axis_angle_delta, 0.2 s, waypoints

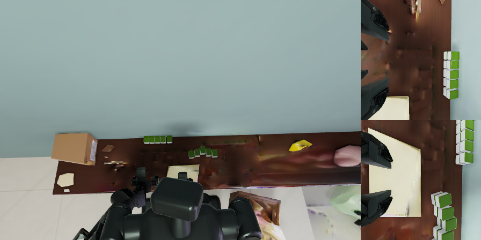R 220 -22 24, 52 -1 -85, -1 -100 0, 51. L 246 200 73, 52 0 -85, -1 -100 0, 82. Camera 72 -7 1395, 38 -1 -93, -5 -100 -1

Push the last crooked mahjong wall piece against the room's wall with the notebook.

right position: 0.1 0.0 -0.1; rotation: -0.42 -0.88 0.21 0.3; gripper: 5.1
left position: 0.0 -0.1 0.1; rotation: -1.00 -0.03 -0.08 0.2
